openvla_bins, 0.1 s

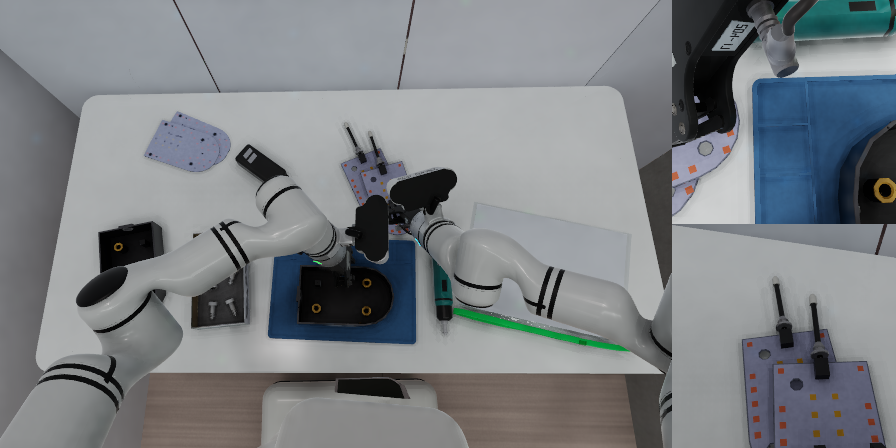R 127 -40 839, -14 -30 94, 96 -28 6, 31. L 25 84 825, 24 30 92, -3 95 -31, 25. Camera 852, -3 -28 -96

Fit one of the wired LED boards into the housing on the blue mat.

126 120 130 129 128 128 123 124 127 124 128 128 128 105
